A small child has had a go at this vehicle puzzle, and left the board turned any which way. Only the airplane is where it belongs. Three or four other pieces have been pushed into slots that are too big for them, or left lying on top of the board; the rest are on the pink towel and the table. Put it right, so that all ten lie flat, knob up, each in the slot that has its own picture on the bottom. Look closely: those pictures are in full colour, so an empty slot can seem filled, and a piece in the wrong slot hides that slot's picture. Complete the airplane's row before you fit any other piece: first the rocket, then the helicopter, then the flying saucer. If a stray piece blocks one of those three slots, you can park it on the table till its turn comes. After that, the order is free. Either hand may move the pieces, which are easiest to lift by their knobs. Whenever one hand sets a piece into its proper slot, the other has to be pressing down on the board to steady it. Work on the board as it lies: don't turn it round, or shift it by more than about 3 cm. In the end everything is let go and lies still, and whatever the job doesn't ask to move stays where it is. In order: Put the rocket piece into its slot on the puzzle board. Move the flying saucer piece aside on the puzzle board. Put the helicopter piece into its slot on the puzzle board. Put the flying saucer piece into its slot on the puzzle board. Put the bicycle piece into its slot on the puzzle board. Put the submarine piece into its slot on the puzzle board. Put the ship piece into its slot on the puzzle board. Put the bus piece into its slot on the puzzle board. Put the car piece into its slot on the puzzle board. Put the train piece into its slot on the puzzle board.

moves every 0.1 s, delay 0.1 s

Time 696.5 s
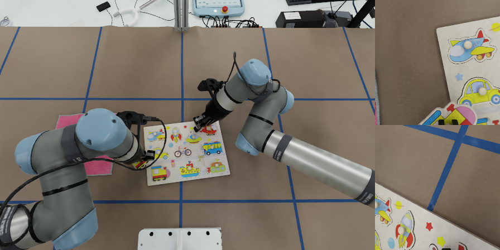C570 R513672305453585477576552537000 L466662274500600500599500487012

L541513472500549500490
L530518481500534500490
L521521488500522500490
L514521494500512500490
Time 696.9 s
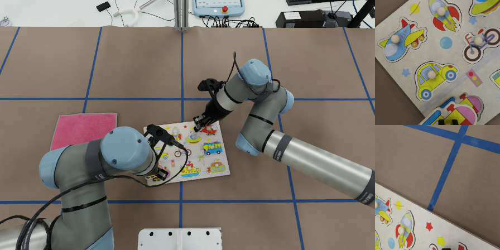C570 R513672305453585477576552537000 L477665266500600500583500445012

L509519497500506500490
L506514499
L504510500
L502506500
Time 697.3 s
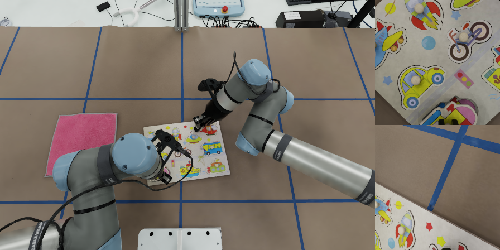C570 R513672305453585477576552537000 L479669265500600500580500441012

L501503500
hold
hold
hold
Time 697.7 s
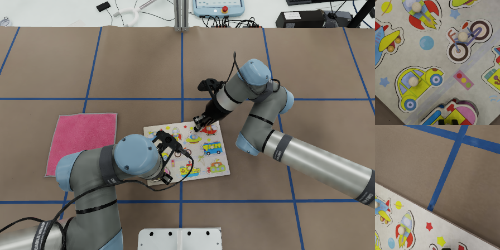C570 R513672305453585477576552537000 L480670265500600500580500440012

hold
L503500500
L505501499
L504501499
L503502499
L502502499
L501502499
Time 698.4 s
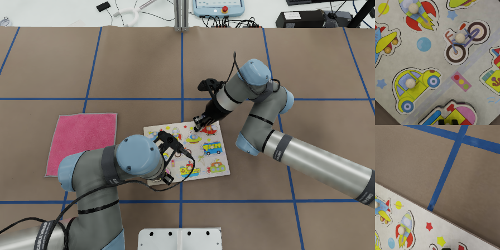C570 R513672305453585477576552537000 L481670265500600500580500440012

L500502499
L500502500
L500503500
L500503500
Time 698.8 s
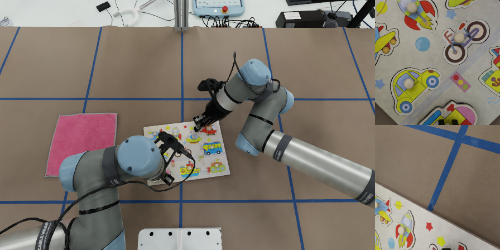C570 R513672305453585477576552537000 L481671265500600500580500440012

L500503500
L500504500
L500503500
L500503500
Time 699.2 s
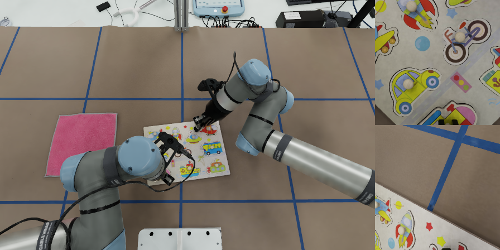C570 R513672305453585477576552537000 L481672265500600500580500440012

L500501500500500500517
L500501500500500500517
L500500500500500500517
L499500500500500500517
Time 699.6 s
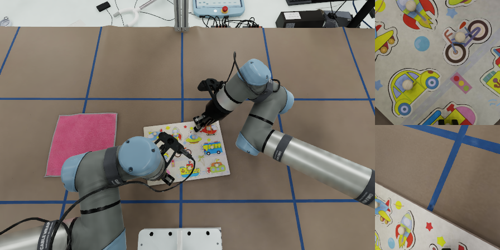C570 R513672305453585477576552537000 L481672265500600500580500440013

L499500500500500500515
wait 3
R500499499 L499498500
R500497499 L500495500
R500487499 L500486500
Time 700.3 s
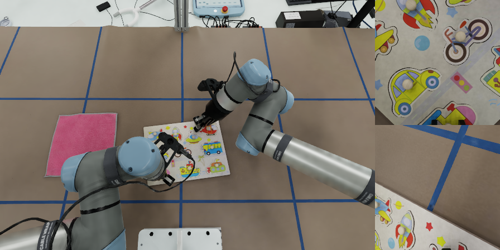C570 R513672305453585477577552537000 L481672265500600500580500440029

R501478499 L499478500
R507468500501500498500 L493468501
R515461501501500497500 L486462501
R533462502503500493500 L468462501
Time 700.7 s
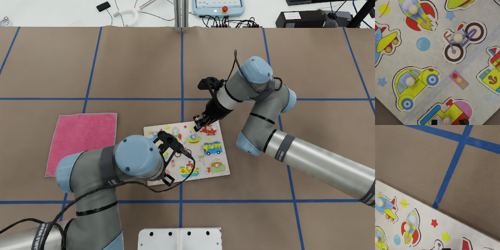C570 R514667304454586477577552538000 L480667265500600500580500440029

R549464502505500490500 L451464501
R569468502507500486514 L432466501500500500512
R584471502509500483514 L417469500500500500512
R595473502509500481529 L407470500500500500524
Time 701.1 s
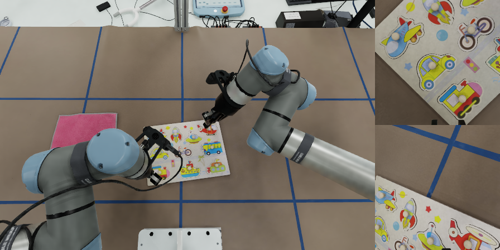C570 R524660305460589480580545539000 L470659265500600500580500440029

R602474501510500480529 L401470500500500500524
R605475501510500479536 L400471500500500500530
R607475501510500479530 L401471500500500500524
R605475501510500479536 L413475500500500500530
